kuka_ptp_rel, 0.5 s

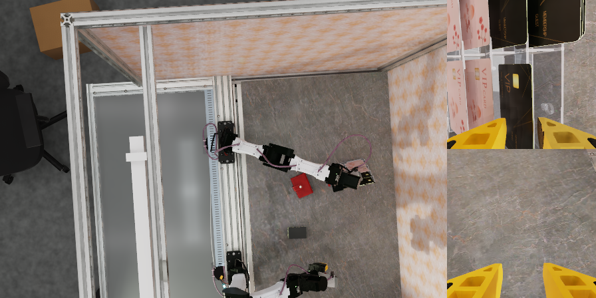R joints 4 79 52 -16 6 5, 389 -292 163, 73 -5 -68, -6 -100 0, 32. L joints -18 128 111 -46 5 -33, 499 92 100, 37 -24 -90, 13 -95 30, 24. Camera -54 286 2000, 2 -1 -100, 100 -7 2

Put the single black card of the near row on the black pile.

R: GRIP(31.9)
L: PTP_REL {A1 -0.02, A2 -0.03, A3 0.01, A4 -1.43, A5 -2.96, A6 1.00}
L: GRIP(23.4)
